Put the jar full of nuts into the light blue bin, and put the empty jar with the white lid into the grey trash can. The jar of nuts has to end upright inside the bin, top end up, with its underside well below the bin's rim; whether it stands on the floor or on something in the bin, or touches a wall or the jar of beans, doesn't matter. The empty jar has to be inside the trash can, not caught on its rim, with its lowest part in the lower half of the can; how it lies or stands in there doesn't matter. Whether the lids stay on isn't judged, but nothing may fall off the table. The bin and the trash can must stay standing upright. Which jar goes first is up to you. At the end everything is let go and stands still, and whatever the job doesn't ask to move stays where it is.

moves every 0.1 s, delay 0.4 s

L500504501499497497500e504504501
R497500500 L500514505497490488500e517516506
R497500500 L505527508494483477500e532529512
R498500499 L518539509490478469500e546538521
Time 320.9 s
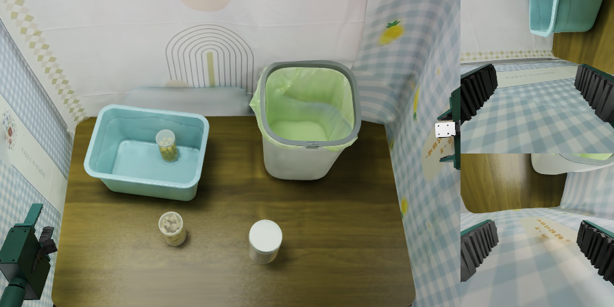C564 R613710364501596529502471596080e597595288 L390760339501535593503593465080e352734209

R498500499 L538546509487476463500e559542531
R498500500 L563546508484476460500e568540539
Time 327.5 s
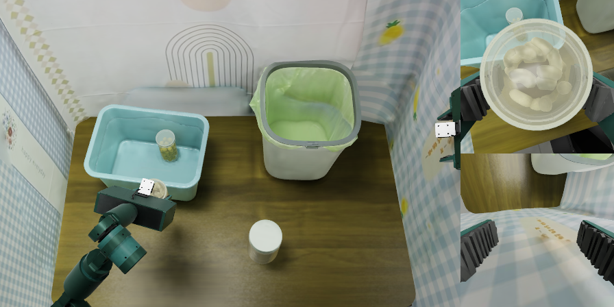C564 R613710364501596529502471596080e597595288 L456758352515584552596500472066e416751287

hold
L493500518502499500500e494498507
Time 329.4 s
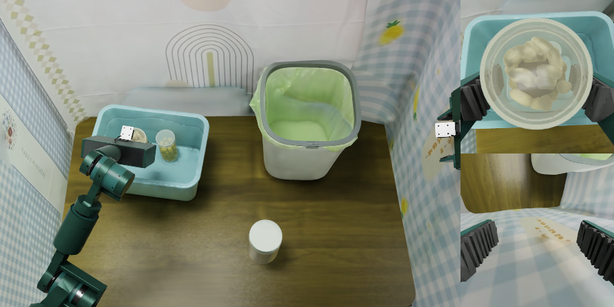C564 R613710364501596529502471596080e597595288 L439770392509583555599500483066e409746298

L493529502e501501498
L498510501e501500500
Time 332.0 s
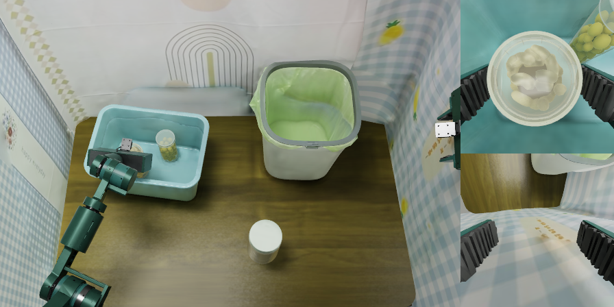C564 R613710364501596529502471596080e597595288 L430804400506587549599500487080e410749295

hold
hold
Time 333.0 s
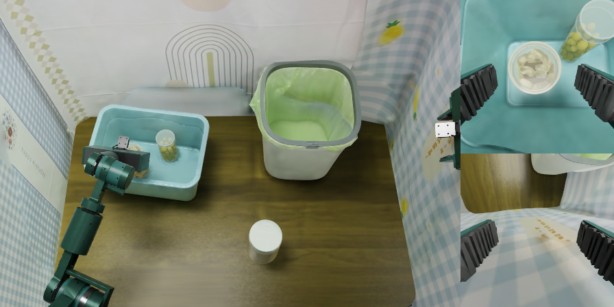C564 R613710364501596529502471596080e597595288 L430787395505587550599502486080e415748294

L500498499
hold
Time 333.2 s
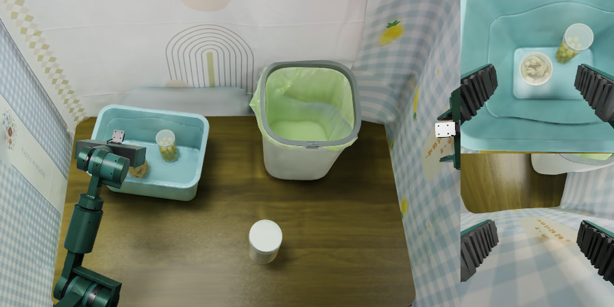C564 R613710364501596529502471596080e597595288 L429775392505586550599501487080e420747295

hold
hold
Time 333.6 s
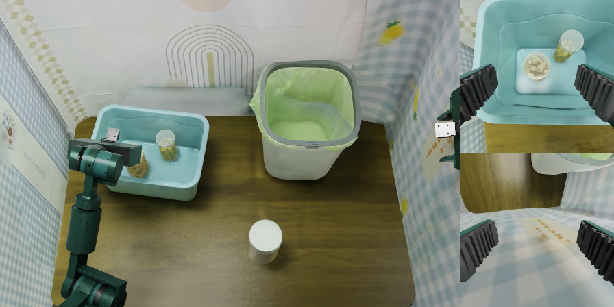C564 R613710364501596529502471596080e597596288 L429772390506586550599501487080e423746295

R485517502496488496500e494509514
R477525501493483493500e490513520
R470532501492478492500e487518525
R464539501491475492500e486523529
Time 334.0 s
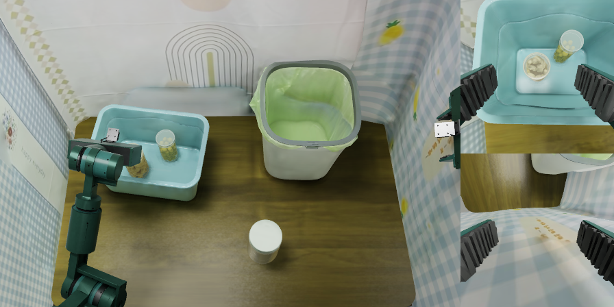C564 R612711365502596527497473596080e597596290 L429772390506586550599501487080e423746295

R459545499490472491500e484529532
R454549497490469492500e482533532
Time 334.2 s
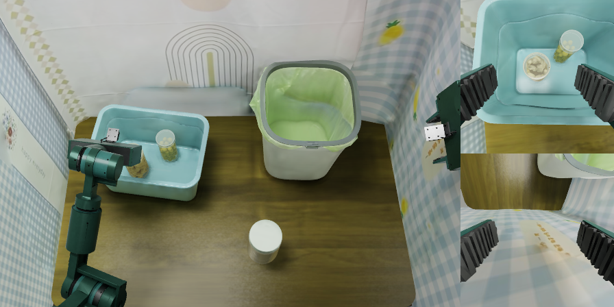C564 R607716365504597523484478596080e595599294 L429772390506586550599501487080e423746295

R449552494490468493500e482538532
R445554491491468495500e482541531
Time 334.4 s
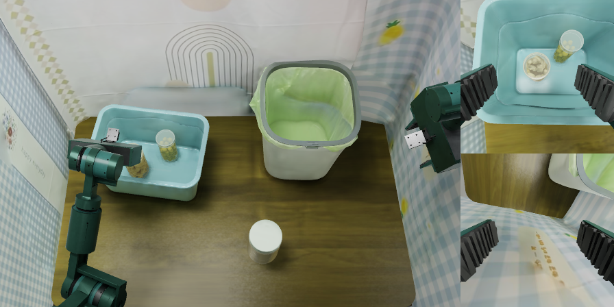C564 R599725366506598518464486592080e592604299 L429772390506586550599501487080e423746295

R442554488492468497500e482544528
R441553486493469498500e483547525
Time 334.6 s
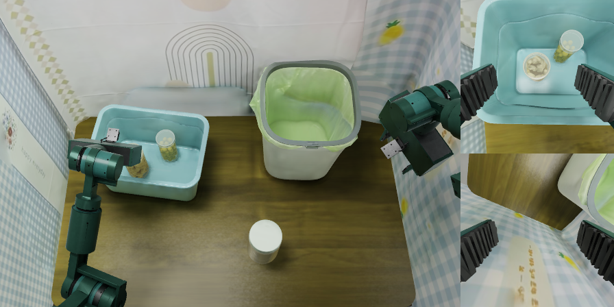C564 R589735365509599512443495582080e588611306 L429772390506586550599501487080e423746295

R441551484494471500500e483548522
R442548481495475502500e485548517
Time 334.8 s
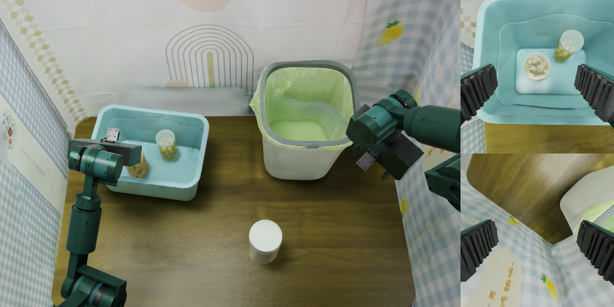C564 R577747364510599507424503565080e584620313 L429772390506586550599501487080e423746295

R445543480496478503500e486546514
R449538480497480504500e488543510
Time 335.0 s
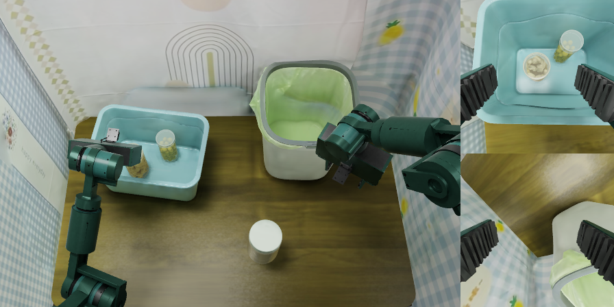C564 R564758361511599505411507545080e580629318 L429772390506586550599501487080e423746295

R455532481498484504500e489539507
R463526484498488503500e491534504
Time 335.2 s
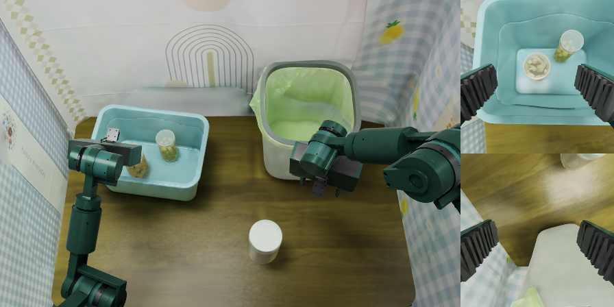C564 R554766358509600503405508531080e578637321 L429772390506586550599501487080e423746295

R470521487499491503500e493528502
R479515490499493502500e495520501
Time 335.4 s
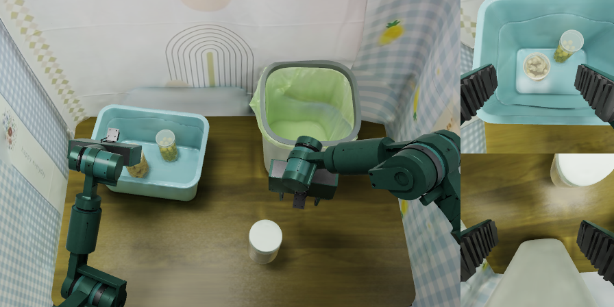C564 R540777353505600502401505511080e574649324 L429772390506586550599501487080e423746295

R488508494499496501500e497511500
R496503498e500503500
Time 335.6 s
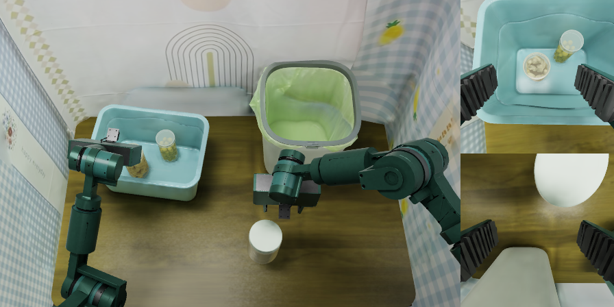C564 R531782349503600501400503501080e573656325 L429772390506586550599501487080e423746295

hold
hold
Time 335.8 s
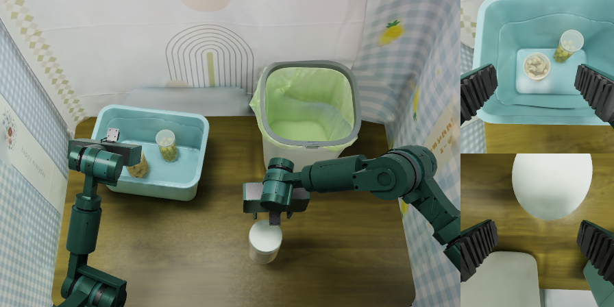C564 R527785348501600501400501497080e572660326 L429772390506586550599501487080e423746295

hold
hold
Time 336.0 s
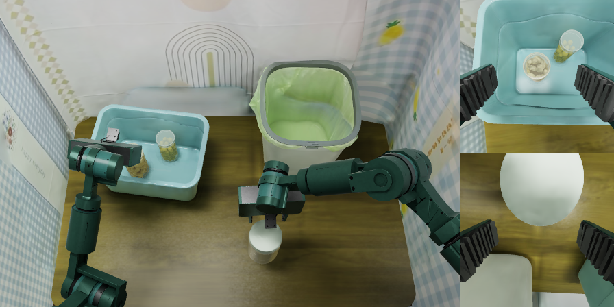C564 R525787347500600500400500495080e571662326 L429772390506586550599501487080e423746295

R499505501
R498509503
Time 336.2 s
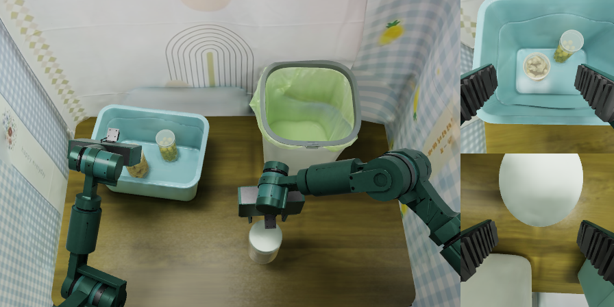C564 R525787347501600500400501495080e571663326 L429772390506586550599501487080e423746295

R498511502
R498512501501500501500
R499513500e507517505
R500512500e508519506
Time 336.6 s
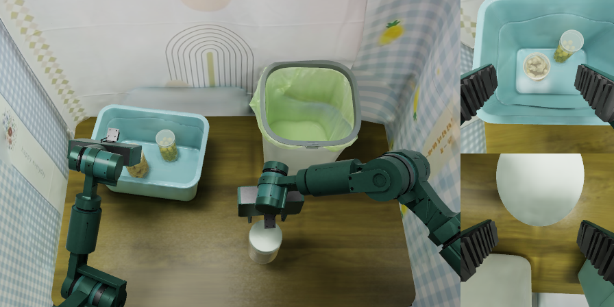C564 R525788347500600500400500495080e570664326 L429772390506586550599501487080e423746295

R501507500
R500507499
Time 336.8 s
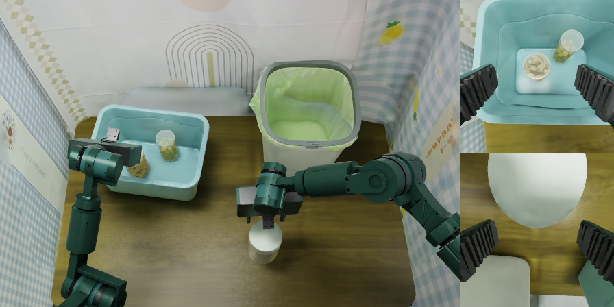C564 R524790347500600500400500495080e570666326 L429772390506586550599501487080e423746295

R500509500
R500508500
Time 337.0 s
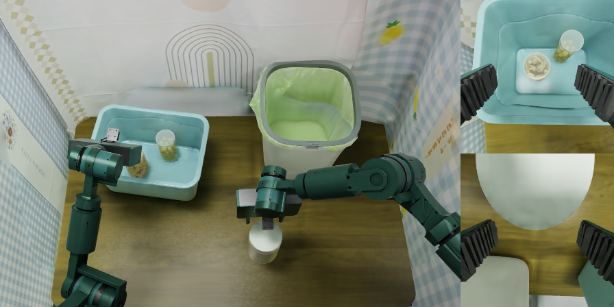C564 R524793348500600501400500494080e572669327 L429772390506586550599501487080e423746295

R500507499e506513503
R500507498e507514503
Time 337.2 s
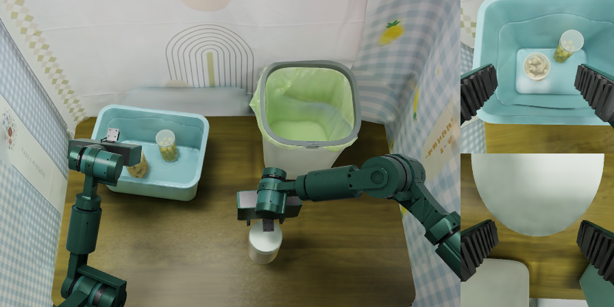C564 R524795347500600501400500494080e572671327 L429772390506586550599501487080e423746295

R501507499
R500505499
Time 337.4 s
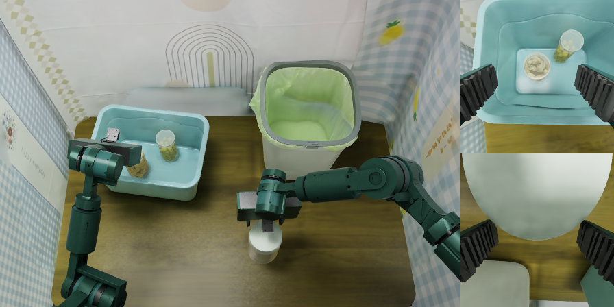C564 R524797347500600501400500495080e573674327 L429772390506586550599501487080e423746295

R500503498
R500502496
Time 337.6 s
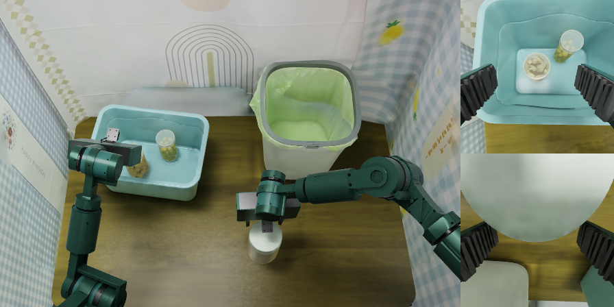C564 R524798348500600501400500494080e573675328 L429772390506586550599501487080e423746295

R500503496e506508502
R500502498e507510503
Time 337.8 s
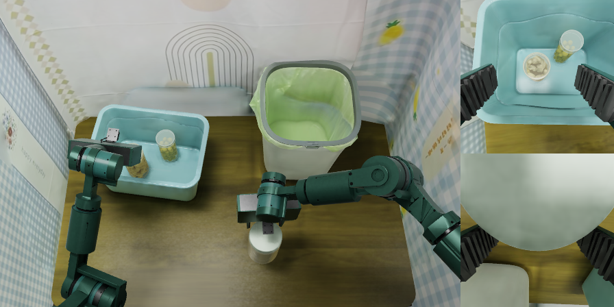C564 R525799347500600501400500494080e574677328 L429772390506586550599501487080e423746295

R501501499500501500495
R500500499500501500495
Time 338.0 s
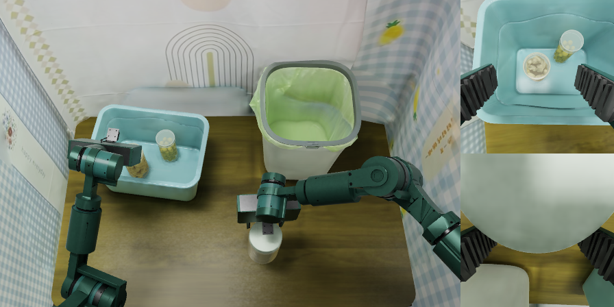C564 R524800346500600501400500495080e574678328 L429772390506586550599501487080e423746295

R500500500500500500492
R500500500500500500495
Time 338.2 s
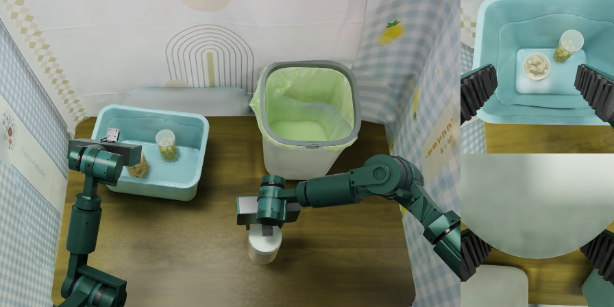C564 R524800346500600501400500494080e575679328 L429772390506586550599501487080e423746295

R500500500500500500495
R500494500500500500506
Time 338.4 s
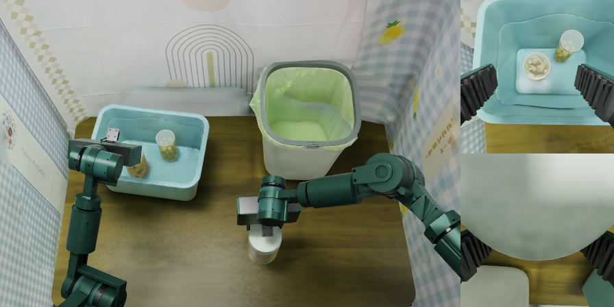C564 R524800346500600501400500495079e576680329 L429772390506586550599501487080e423746295

R500488500
R500486501
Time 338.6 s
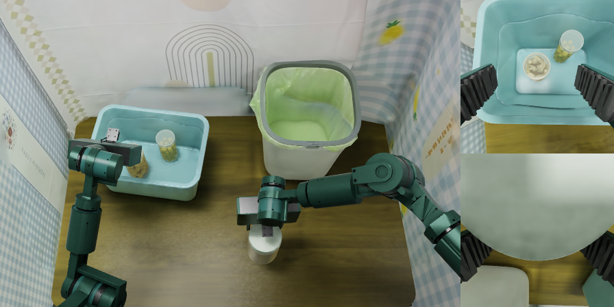C564 R524800346500600501400500495078e576680329 L429772390506586550599501487080e423746295

R500492501
R500498501e503503501
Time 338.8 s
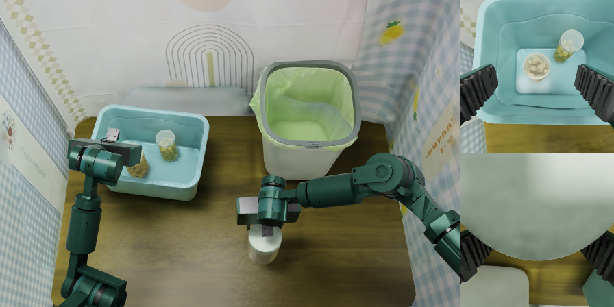C564 R524800346500600501400500495078e576679329 L429772390506586550599501487080e423746295

Re503505501
hold
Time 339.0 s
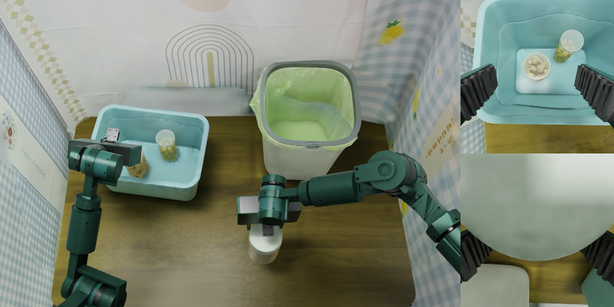C564 R524798346500600501400500495078e576677329 L429772390506586550599501487080e423746295

hold
hold
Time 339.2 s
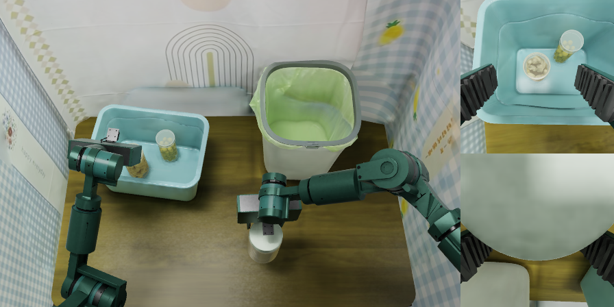C564 R524796346500600501400500495078e576676329 L429772390506586550599501487080e423746295

R501492506e500495500
R505471521502500498500e501478501
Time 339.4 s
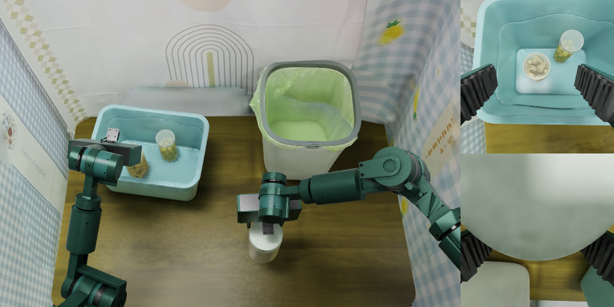C564 R524796346500600501400500495078e577677330 L429772390506586550599501487080e423746295

R510444537504500497500e504458500
R513421546505500498500e508441497
R514404545506499499500e511431492
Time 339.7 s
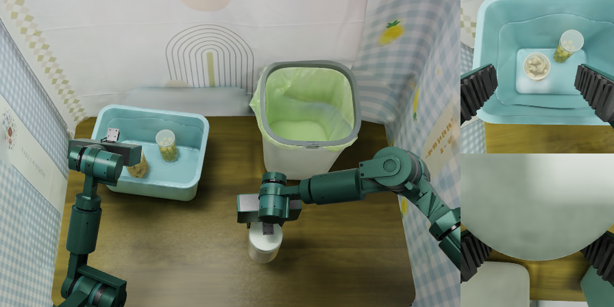C564 R524796346500600501400500495078e577676330 L429772390506586550599501487080e423746295

R513395536506499501500e513428485
R510395524505499502500e514432479
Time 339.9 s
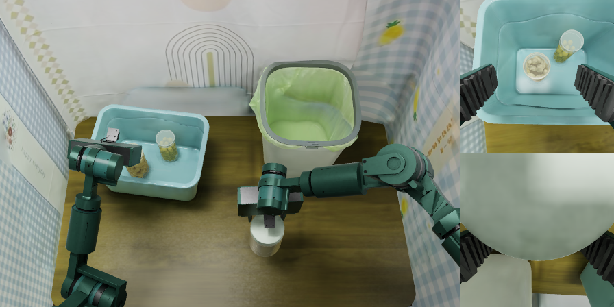C564 R526787351501600502400502494078e578670330 L429772390506586550599501487080e423746295

R508405514503498503500e513442476
R505426505502498503500e511456479
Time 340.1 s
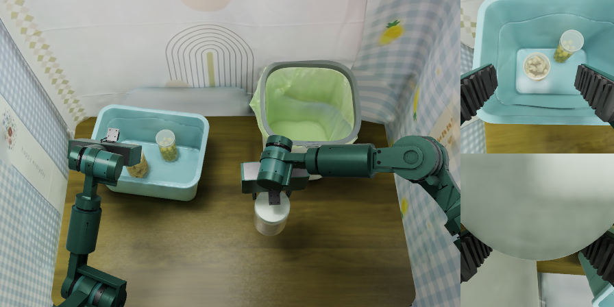C564 R528769361503600506400503494078e579657328 L429772390506586550599501487080e423746295

R503456501e507474486
R501483500e503490494
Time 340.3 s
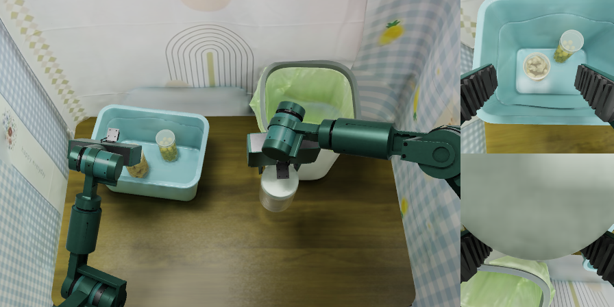C564 R531746368502599510400502493078e582642325 L429772390506586550599501487080e423746295

R500497500
hold
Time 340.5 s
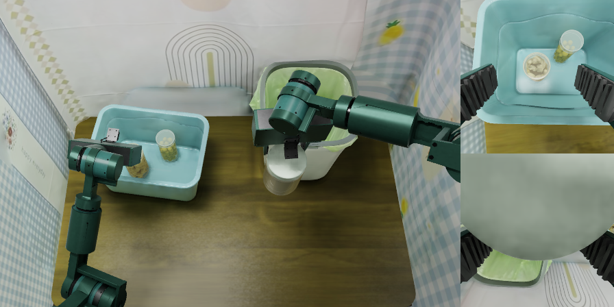C564 R532727370499599512400500491078e585630320 L429772390506586550599501487080e423746295

hold
hold
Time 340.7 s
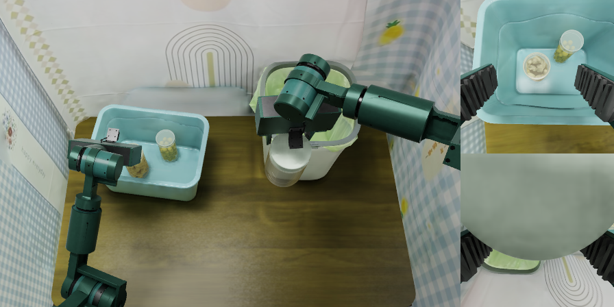C564 R533720370498599513400499491078e586626318 L429772390506586550599501487080e423746295

R510492530506500503500e511499504
R533476584517501507500e529501511
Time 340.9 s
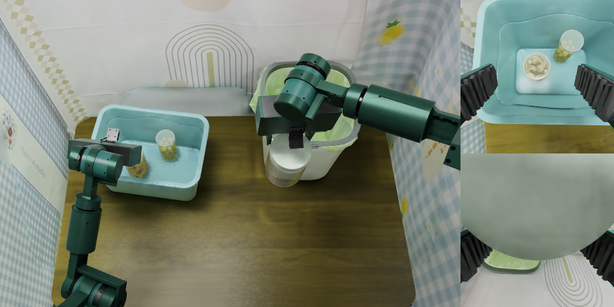C564 R533720370498599513400499491078e587626318 L429772390506586550599501487080e423746295

R543471592519502506500e531502512
R525486544510502502500e516501506
R505499506
hold
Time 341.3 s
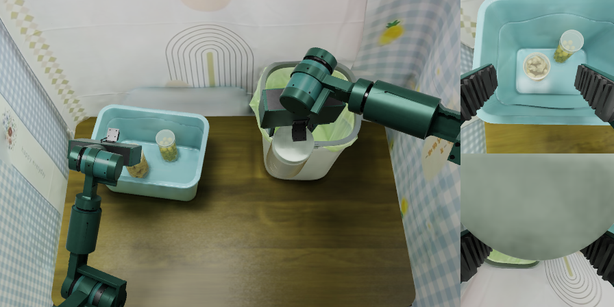C564 R539715387493597524401495491078e591626320 L429772390506586550599501487080e423746295

hold
hold
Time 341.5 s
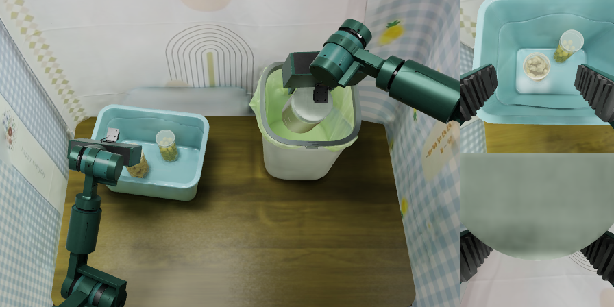C564 R546711399493594533400495492078e595626321 L429772390506586550599501487080e423746295

R499508505e498507504
R498530519501500502500e495522513
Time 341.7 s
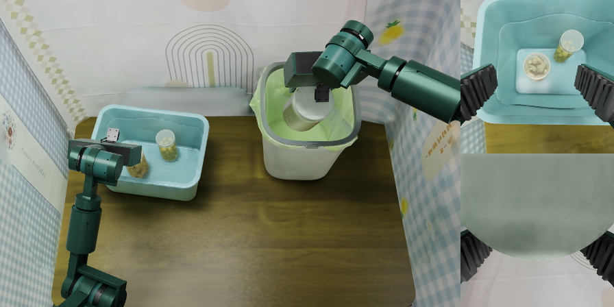C564 R546712398493594533400495492078e596626321 L429772390506586550599501487080e423746295

R499558533503500503500e493540521
R501582540505500503500e492557526
R504599538506499502500e492570525
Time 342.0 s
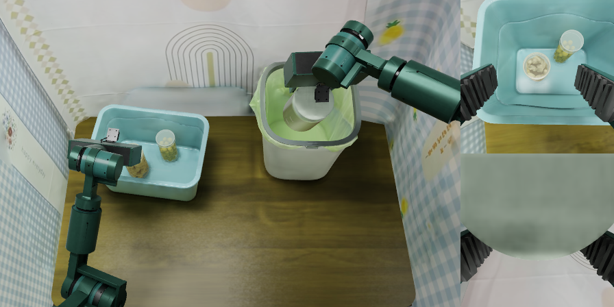C564 R546712399493594533400495492078e595627322 L429772390506586550599501487080e423746295

R507607529506497502500e493576519
R508605518506495502500e496575512
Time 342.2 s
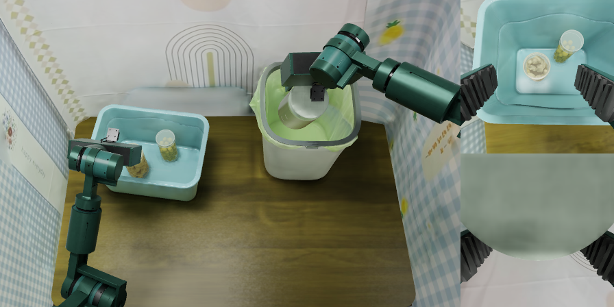C564 R545724406489593535401492492078e594636326 L429772390506586550599501487080e423746295

R508593507505495501500e497568505
R506572499504495500500e498554500
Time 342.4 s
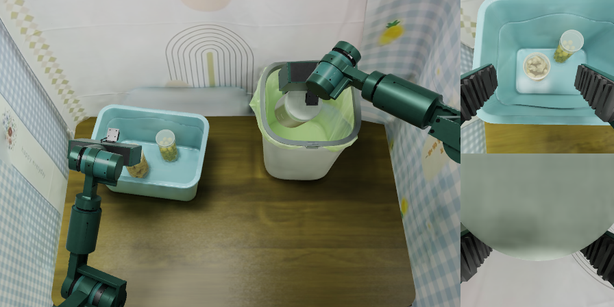C564 R545744416487591540401490491078e592650331 L429772390506586550599501487080e423746295

R504545496502496500500e500533499
R502517497e500513499
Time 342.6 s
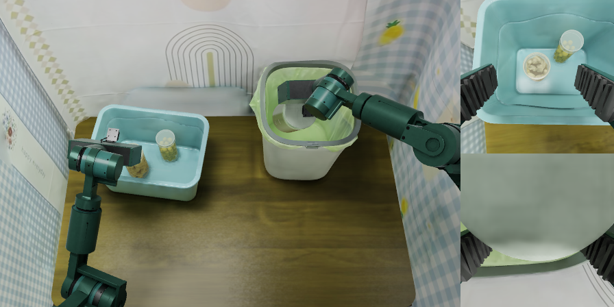C564 R546761420485589543401489488079e591662334 L429772390506586550599501487080e423746295

R500503499
hold
